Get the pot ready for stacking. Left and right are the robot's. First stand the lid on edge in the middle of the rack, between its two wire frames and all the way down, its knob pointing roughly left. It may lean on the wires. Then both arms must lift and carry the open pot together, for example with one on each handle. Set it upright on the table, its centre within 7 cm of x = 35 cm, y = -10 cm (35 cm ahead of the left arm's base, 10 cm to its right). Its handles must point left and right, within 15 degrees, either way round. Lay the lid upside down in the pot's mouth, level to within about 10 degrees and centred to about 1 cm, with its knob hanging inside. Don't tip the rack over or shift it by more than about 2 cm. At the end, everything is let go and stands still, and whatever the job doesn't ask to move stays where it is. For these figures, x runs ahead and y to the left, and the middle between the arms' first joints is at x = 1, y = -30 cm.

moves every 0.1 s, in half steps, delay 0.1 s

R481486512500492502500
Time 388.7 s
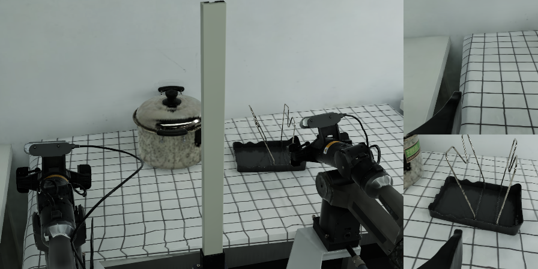C528 R566656528479538590596492526101 L418653495472531591596512525101

R462474524499486504500
R442458538501480506492
R432444548506478508492
R429440552508478508500
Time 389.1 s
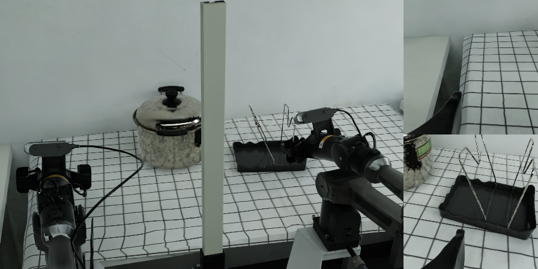C528 R559654532470541586594495535094 L418653495472531591596512525101

R429444552508478508495
R427448553506480508495
R427454551506482508500
R425456553506482508495
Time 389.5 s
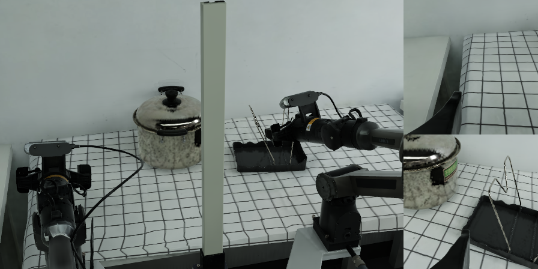C528 R548648539459540582589497546089 L418653495472531591596512525101

R423460552508484508500
R425462551509484506500
R425464551509486506500
R423466552509486506500
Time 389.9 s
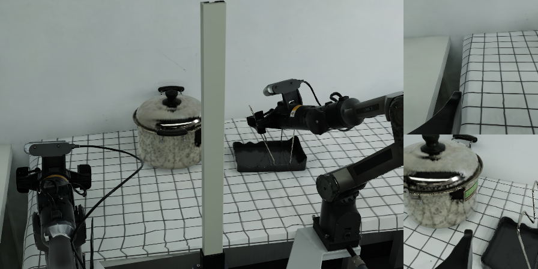C528 R536644547451537579585500553085 L418653495472531591596512525101

R421470550509486506500
R419472549508488508492
R418476547508488508492
R420476547508490508500
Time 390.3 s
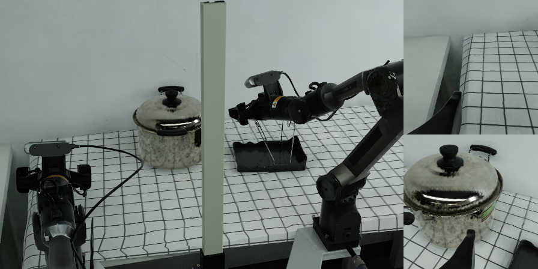C528 R524642554444536575580500560078 L418653495472531591596512525101

R420478547511490507500
R418480547511490507500
R418480545511490507500
R417484543511492507493
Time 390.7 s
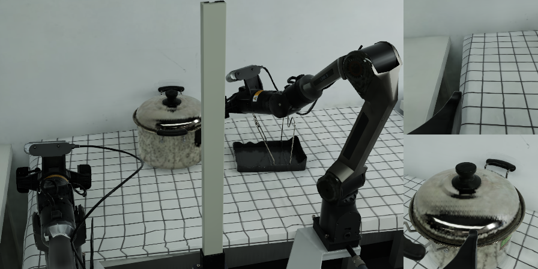C528 R509641562439532572576501565076 L418653495472531591596512525101

R417486543511492507493
R423488540509494506500
R444488528507496506500
R453492524507496506495
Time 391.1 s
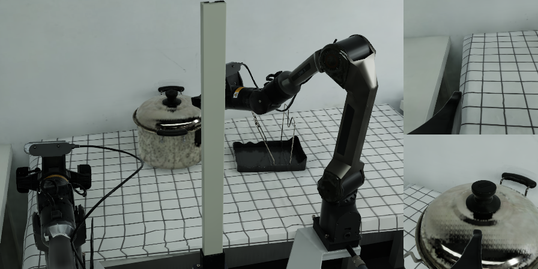C528 R499641567436529571574501567071 L418653495472531591596512525101

R458494521507496504495
R458494521507496504500
R463494518507498504500
R468492515507498504500
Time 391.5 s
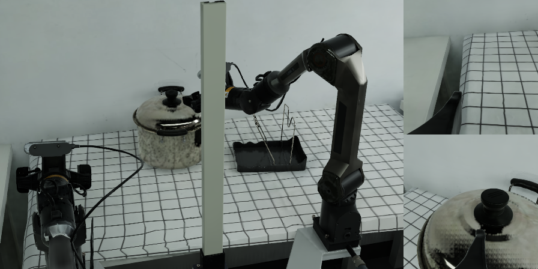C528 R493642570434528570573500568067 L418653495472531591596512525101

R474492515507498504500
R477490513507498504500
R477490511507498504500
R477490511505498503500
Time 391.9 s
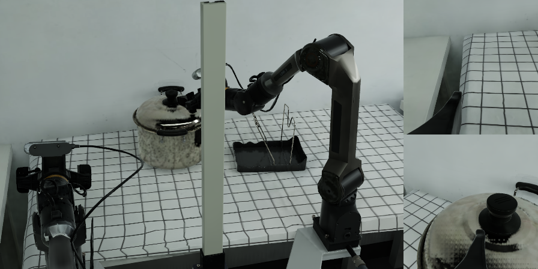C528 R490643572434527570573500569067 L418653495472531591596512525101

R477490511505498503500
R484490509505498503500
R488490506505500503500
R493490505
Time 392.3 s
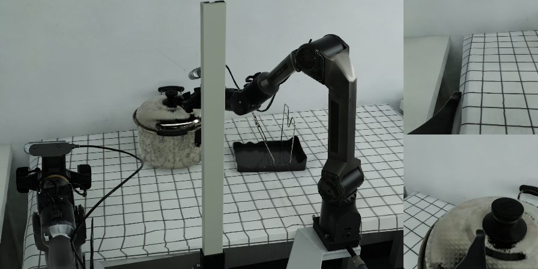C528 R488643573433526570572500569067 L418653495472531591596512525101

R493488503
R493488503
R493490503
R495492503
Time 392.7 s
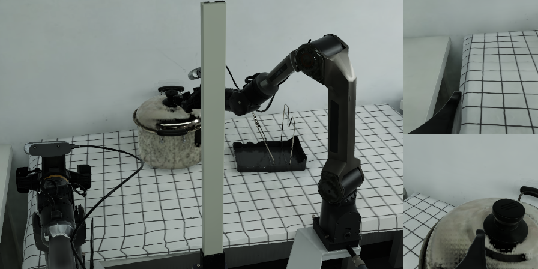C528 R488642573433524570572499569067 L418653495472531591596512525101

R497494503
R500496502
hold
hold
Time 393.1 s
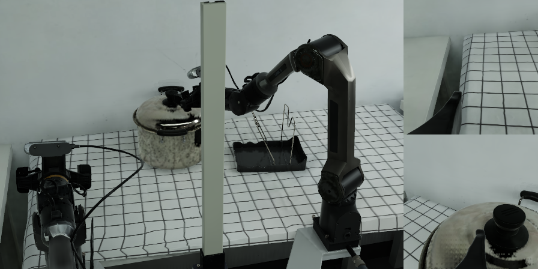C528 R487641573433523570572499569067 L418653495472531591596512525101

hold
R484510517
R471516530502500502500
R465520535
R475518529
R478514524
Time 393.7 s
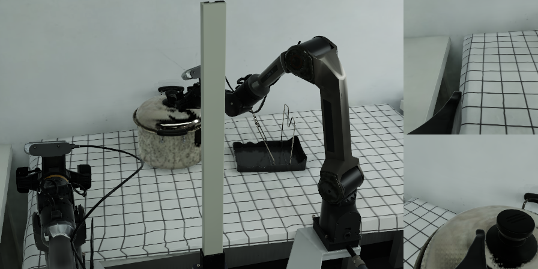C528 R483645578433523571572499569067 L418653495472531591596512525101

R481510520
R482508516502500502500
R487508513
R489508512
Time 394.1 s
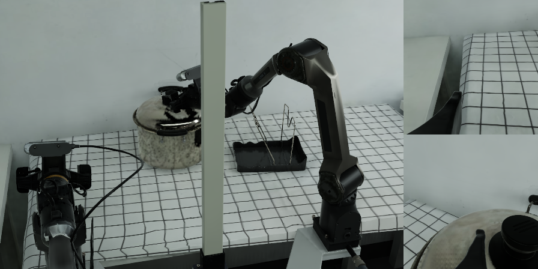C528 R480646581433522571572499569067 L418653495472531591596512525101

R492504508
R492504510
R490504510
R492504508
